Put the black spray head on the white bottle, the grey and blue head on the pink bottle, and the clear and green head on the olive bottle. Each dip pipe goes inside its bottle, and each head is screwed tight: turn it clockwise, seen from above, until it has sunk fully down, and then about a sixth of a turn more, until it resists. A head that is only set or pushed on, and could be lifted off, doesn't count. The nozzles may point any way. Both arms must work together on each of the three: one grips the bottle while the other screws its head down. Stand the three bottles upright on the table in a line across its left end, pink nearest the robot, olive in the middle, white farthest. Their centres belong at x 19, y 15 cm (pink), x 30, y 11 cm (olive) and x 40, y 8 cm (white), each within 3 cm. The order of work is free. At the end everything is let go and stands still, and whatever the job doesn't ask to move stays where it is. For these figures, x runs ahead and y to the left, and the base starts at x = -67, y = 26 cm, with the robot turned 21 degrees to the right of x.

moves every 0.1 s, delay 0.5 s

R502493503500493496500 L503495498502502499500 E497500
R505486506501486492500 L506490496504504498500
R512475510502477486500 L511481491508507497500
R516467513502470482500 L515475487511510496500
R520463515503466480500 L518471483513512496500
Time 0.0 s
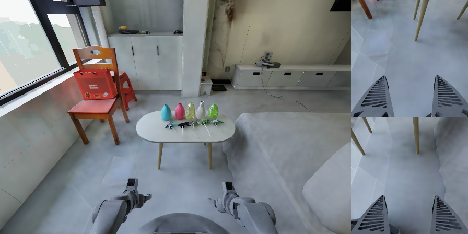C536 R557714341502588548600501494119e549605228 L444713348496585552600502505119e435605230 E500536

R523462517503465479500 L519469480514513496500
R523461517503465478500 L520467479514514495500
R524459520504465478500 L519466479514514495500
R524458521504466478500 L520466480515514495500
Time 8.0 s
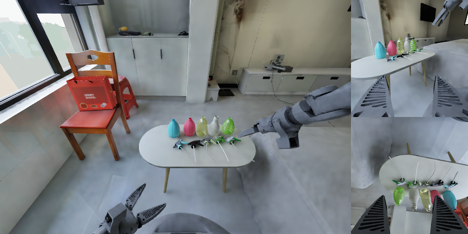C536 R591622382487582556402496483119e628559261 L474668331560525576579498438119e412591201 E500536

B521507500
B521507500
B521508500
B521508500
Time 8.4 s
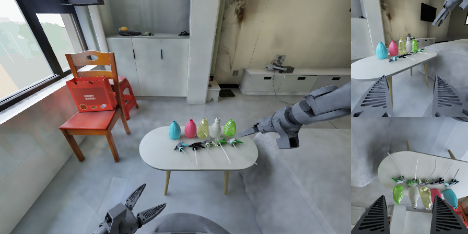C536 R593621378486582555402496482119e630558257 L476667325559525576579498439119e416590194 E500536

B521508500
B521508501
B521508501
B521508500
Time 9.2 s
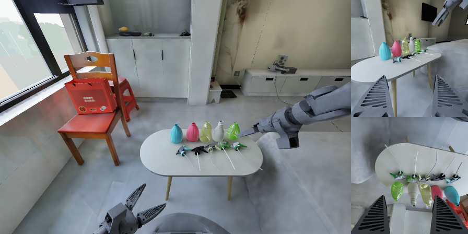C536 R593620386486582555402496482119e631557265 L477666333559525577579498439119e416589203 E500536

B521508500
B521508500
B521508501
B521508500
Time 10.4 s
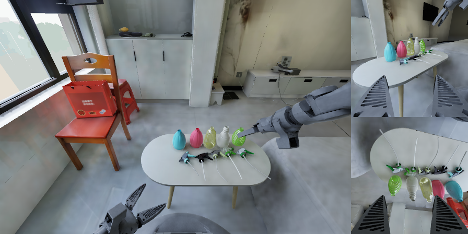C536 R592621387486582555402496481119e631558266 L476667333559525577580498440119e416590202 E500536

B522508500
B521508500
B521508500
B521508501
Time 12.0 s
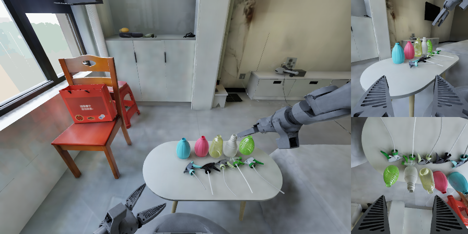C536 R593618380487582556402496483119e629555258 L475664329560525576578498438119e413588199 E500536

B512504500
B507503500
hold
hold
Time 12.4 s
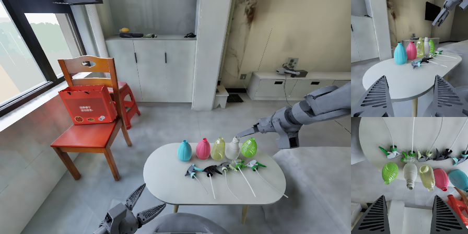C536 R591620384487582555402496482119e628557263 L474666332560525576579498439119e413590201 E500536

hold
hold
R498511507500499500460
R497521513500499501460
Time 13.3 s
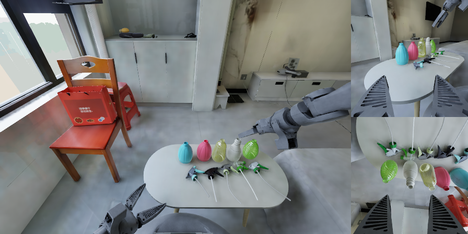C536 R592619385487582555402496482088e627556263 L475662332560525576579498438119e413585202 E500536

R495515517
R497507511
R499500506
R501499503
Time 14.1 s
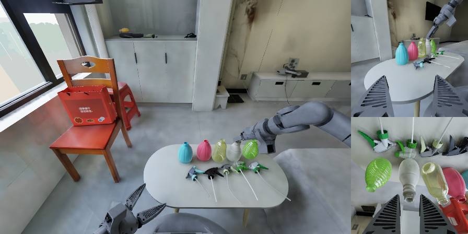C536 R589639397486582555402495481050e617571272 L475662332560525576579498438119e413585202 E500536

hold
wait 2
R500500500500500500460
R500500500500500500460
R500500500500500500467
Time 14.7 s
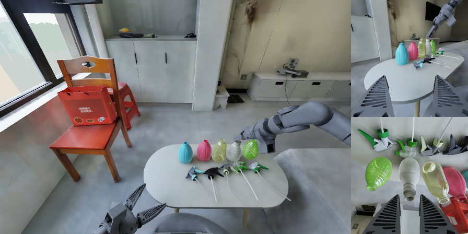C536 R589639397486582556402496481050e617571272 L475662332560525576579498438119e413585202 E500536

R500500500500500500477
R500500500500500500477
R500500500500500500477
hold
hold
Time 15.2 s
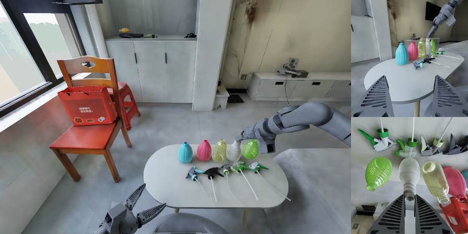C536 R589639397486582556402496481024e617570272 L475662332560525576579498438119e413585202 E500536

R500487500
R500473500
R499459491500499500490
R500453481500497500490
R497468458499493500490e530465470
R494485439499490499490e536451448
R474499441499488498490
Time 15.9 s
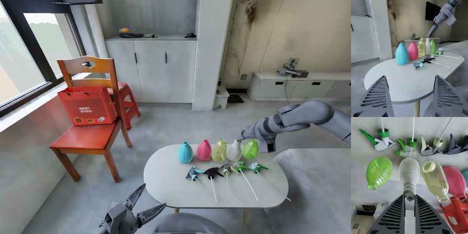C536 R589636398486582556402496482024e618569272 L475662332560525576579498438119e413585202 E500536

R453513446496486498490
R437510460497486500490
R433502474499487500490e485535516
R428499479500487500490e479541525
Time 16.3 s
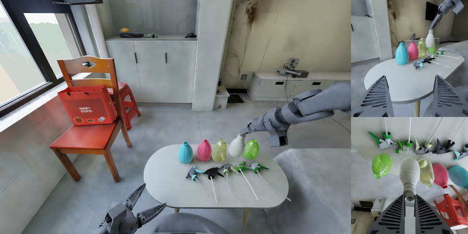C536 R587619388481581556403495475024e625560267 L475662332560525576579498438119e413585202 E500536

R424496481500487502490
R426493483501487502490
R428493483501487501490
R427493482501487501490e477511535
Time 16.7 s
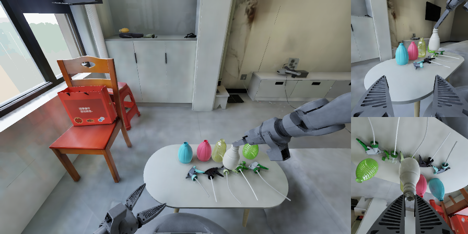C536 R569621371474582550409496459024e629555259 L475662332560525576579498438119e413585202 E500536

R427492484501487501490e475506537
R430488488502488501490
R429489487502487501490
R429495483501487501490
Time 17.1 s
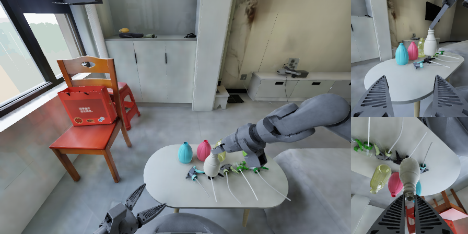C536 R540623363466583544417496444024e620568270 L475662332560525576579498438119e413585202 E500536

R428497481501487501490e463500534
R443512484500490501490e474500521
R460520497502493501490
R480531497500497501490
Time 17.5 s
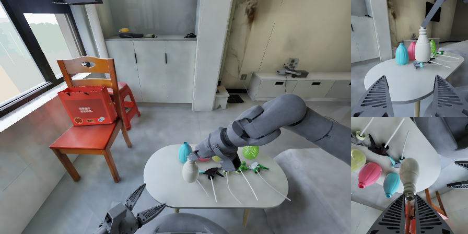C536 R512623356459583538428496431024e609573283 L475662332560525576579498438119e413585202 E500536

R493535494
R500528495e508501494
R500519495e509495499
R502504505
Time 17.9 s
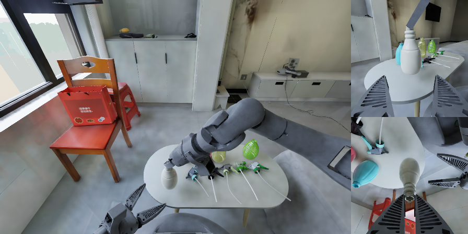C536 R488627350453582532439496421024e596575293 L475662332560525576579498438119e413585202 E500536

R502501503
hold
hold
hold
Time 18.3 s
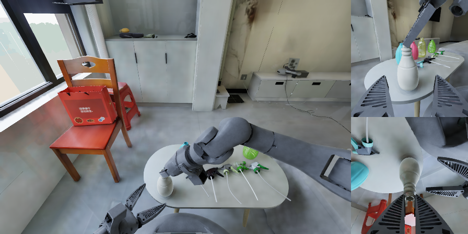C536 R484638348452583530441495419024e595579290 L475662332560525576579498438119e413585202 E500536

R501500500500500499530
R501500500500500499530
R500500498500499500526
R499500497500499500505
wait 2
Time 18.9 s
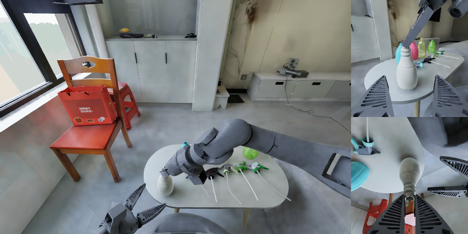C536 R484639349452582531440495420025e596578291 L475662332560525576579498438119e413585202 E500536

hold
R506490495
R512480491
R529480500495508497500 L504505508
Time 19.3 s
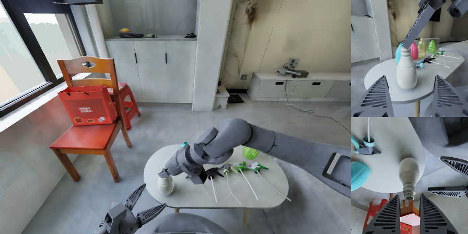C536 R485639349452582531441496420051e596578291 L475662332560525576579498438119e413585202 E500536

R541486507490515494500 L508509517
R552500522485523490500e504471522 L512512525
R557511531481529488500e500467527 L513513529
R561514538482530487500 L513512528
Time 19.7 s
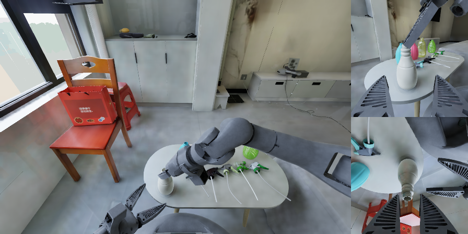C536 R485638347452583530441495419051e596578291 L475662332560525576579498438119e413585202 E500536

R560516535483528488500 L513510527
R559522527483526489500 L513508523
R558525524484524490500e492479517 L513507520
R553524520486521492500e491479517 L511506517
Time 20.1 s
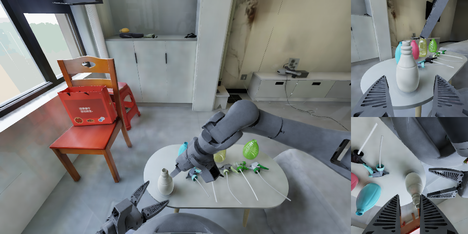C536 R503637347467592521424488437051e599570296 L479666338560525576579498438119e415590208 E500536

R549517525489520493500 L510505515
R536513517492514494500 L506503509
R525510510494509496500 L502501504
R510504505497504498500e493491507
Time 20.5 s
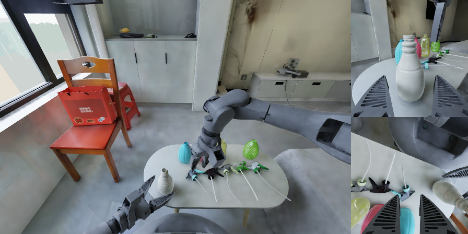C536 R529648356489599503404490472051e596562303 L485670347560525576579498438119e418595216 E500536

R502501503e499491505
R497495507
R498497504
R499499502
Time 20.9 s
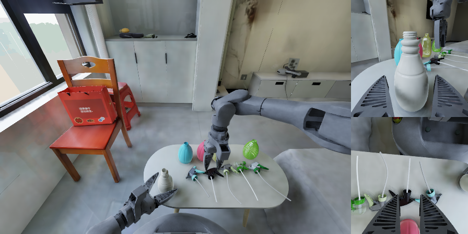C536 R547656362497599489400497497051e592558308 L488671352560525576579498438119e420597220 E500536

R499499502
hold
hold
hold
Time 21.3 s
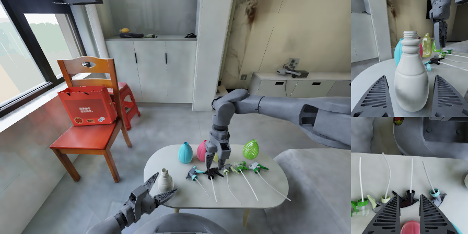C536 R549657362499599487400498498051e590556310 L488671352560525576579498438119e420598220 E500536

hold
R499510502500501501494 L500501500499500500460
R499520503500501501494 L500501500499500500460
R501532503500501500500 L501499500500500500460
R499538502e483510501 L501499500501500500460
R499534499e485509501 L500499500500500500460
R500525500 L500500499500500500460
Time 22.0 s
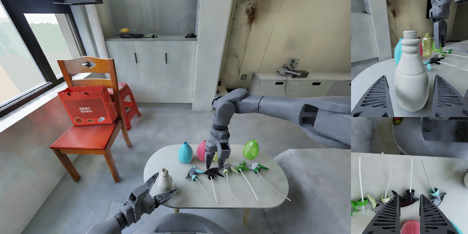C536 R549658363498599487400498499051e589556310 L488672352560525576579498438109e420598220 E500536

R501521497 L500500500500500500460
R501520495
R502513496
R502506496
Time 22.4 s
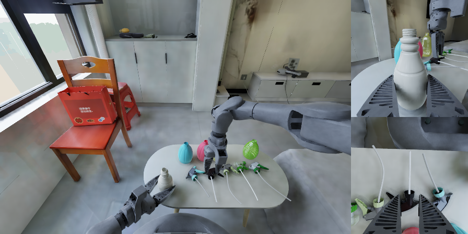C536 R548670364496599487400496502046e584560310 L488672352560525576579498438082e420598220 E500536

R503502497
R504502497
R504502497
R504502497
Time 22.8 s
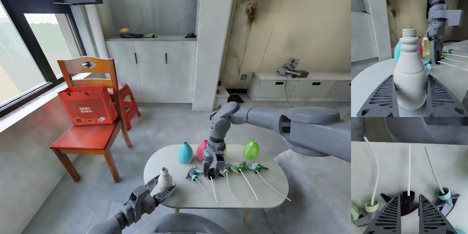C536 R548677365496599488400496502046e580563310 L488671352560525576579498438082e420598220 E500536

R503501498
R502501499
hold
hold
hold
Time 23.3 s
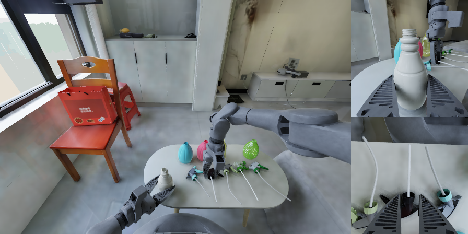C536 R548678364496599487400496502046e579563310 L488672352560525576579498438082e420598220 E500536

hold
R500500500500501500460
R500500500500501500460
R499500500500501500471
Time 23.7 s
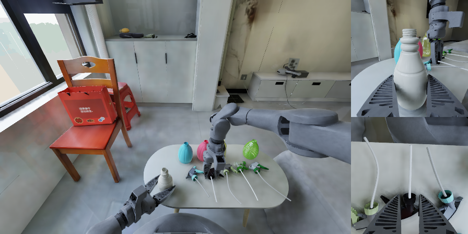C536 R548678364497599487400497501046e579564310 L488672352560525576579498438082e420598220 E500536

R498499500500501501471
R498499500500500501471
R498499501
hold
R499486502
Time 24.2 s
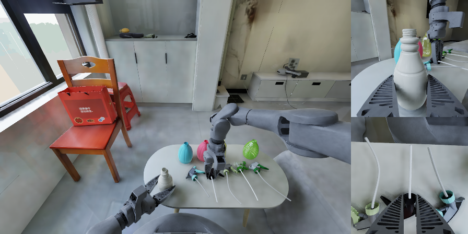C536 R549678364497599487400498501030e579564310 L488672352560525576579498438082e420598220 E500536

R499473504
R496456508504497501490
R493445510506495503490
R480441508513486507490
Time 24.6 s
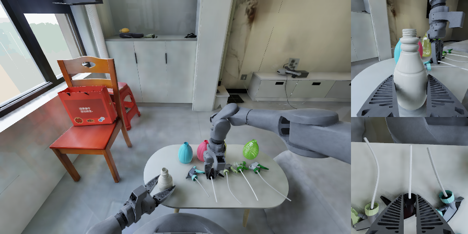C536 R549678364497599487400497501030e580563310 L488672352560525576579498438082e420598220 E500536

R470442507519478510490
R462443502524472513490e550480477
R461444500525471513490
R460445497525472514490
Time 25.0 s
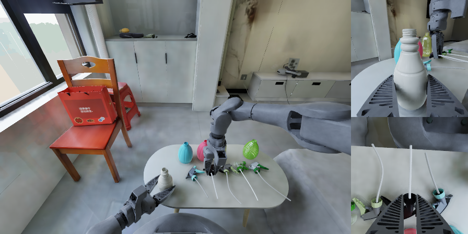C536 R547667364496599489400496498030e587559309 L488672352560525576579498438082e420598220 E500536

R458446495525472515490
R460451488524474517490
R458452485524476519490
R460456479524482523490
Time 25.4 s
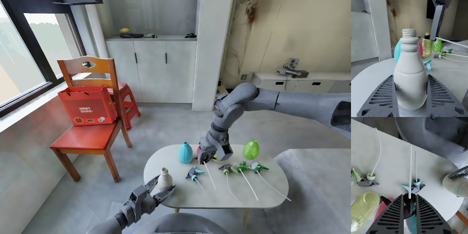C536 R532644366481598512408487464030e604551303 L488672352560525576579498438082e420598220 E500536

R460458476523485528490
R463463471521490532490
R465469467519493534490
R472480470517494534490e497535464
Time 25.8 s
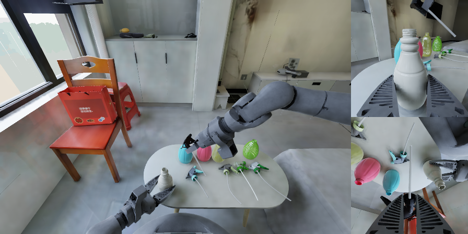C536 R512620365451581533432489427030e618549288 L488672352560525576579498438082e420598220 E500536

R480490475517493534490e483552481
R490505480512494527490e478552492
R495510486509496520490e476546498
R497508493504498510490
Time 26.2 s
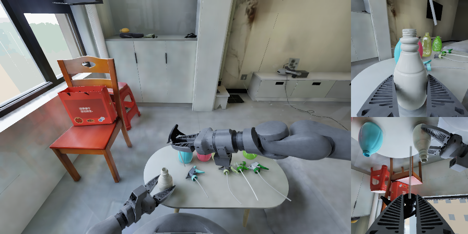C536 R498604358423548542450494414029e628551266 L488672352560525576579498438082e420598220 E500536

R497503497
R499500498
hold
hold
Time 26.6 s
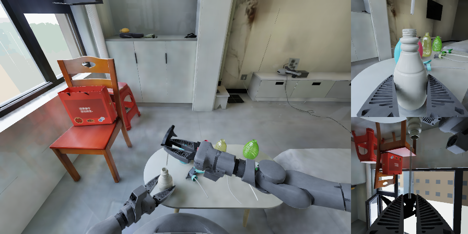C536 R491598350408500540460496408029e624567258 L488672352560525576579498438082e420598220 E500536

R501505496501500499490
R503511494
R502515495
R499516497
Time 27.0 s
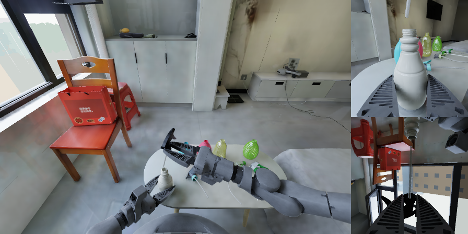C536 R491599349408494539461496408029e621573258 L488672352560525576579498438082e420598220 E500536

R497515498
R496515498
R496515498
R496515498
R495516499
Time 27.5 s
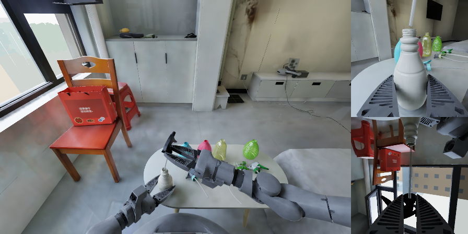C536 R492604347408495539461497408029e620574257 L488672352560525576579498438082e420598220 E500536

R495517499
R493524499
R492531499
R492534500
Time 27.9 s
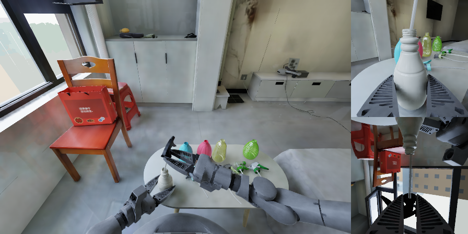C536 R491610347408495539461497408029e617577258 L488672352560525576579498438082e420598220 E500536

R492533502
R493528503
R495523504
R497512503
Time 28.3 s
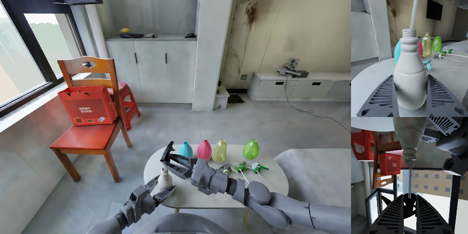C536 R489618347408495539461497408029e612583258 L488672352560525576579498438081e420598220 E500536

R499503501
hold
hold
hold
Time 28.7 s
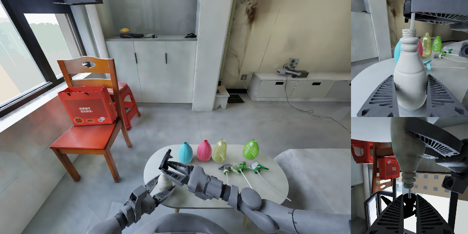C536 R487630348408495539461498408029e604590259 L488672352560525576579498438081e420598220 E500536

R500500502
R499500503
R499502503
R499503502
R499504501
R500505501
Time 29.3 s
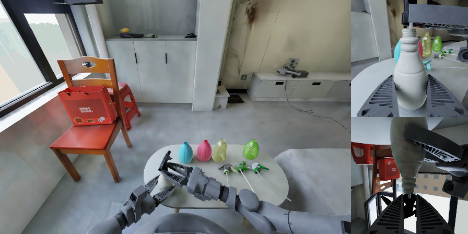C536 R486632348408495539461497408029e601592260 L488672352560525576579498438081e420598220 E500536

R500506501
R500506501
R500505500
hold
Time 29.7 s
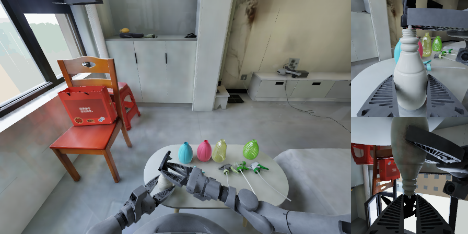C536 R486633349408495539461497408029e600592260 L488672352560525576579498438081e420598220 E500536

hold
hold
hold
R499499500500500499514
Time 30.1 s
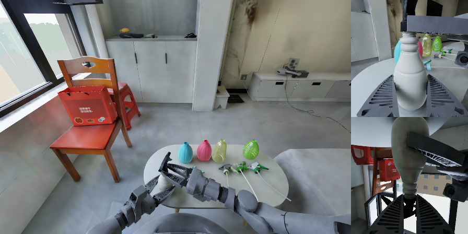C536 R486636349408495539461497408029e599593260 L488672352560525576579498438081e420598220 E500536

R499500500500500499509
R500501500500500499508
hold
hold
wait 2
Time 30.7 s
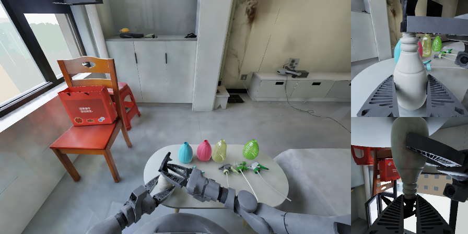C536 R486636349408495539461497408033e599593260 L488672352560525576579498438081e420598220 E500536

hold
R511501495
R522501490
R528495486503494492500
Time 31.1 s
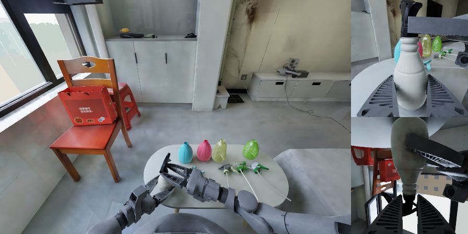C536 R486636349408495539461497408036e599593260 L488672352560525576579498438081e420598220 E500536

R529488486505489484500
R523479495509484475500
R514474499511481470500
R509470504512479468500
R506469507513479468500
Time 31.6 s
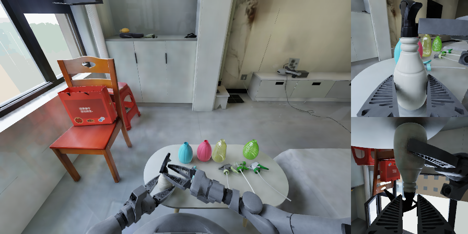C536 R491636346407497537463499407036e603590259 L488672352560525576579498438081e420598220 E500536

R502471509513479468500
R498474508513479468500
R492478509513479469500
R487480510512478470500
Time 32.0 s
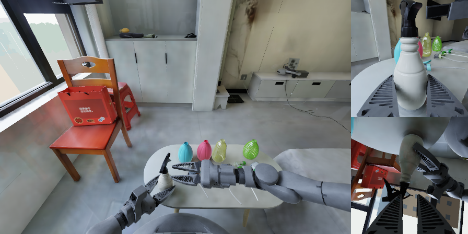C536 R495629340405528515490517402036e619571265 L488672352560525576579498438081e420598220 E500536

R482484510512477470500
R479488509512477469500
R476490509512478469500e423406571
R478485518514477468500e404387557
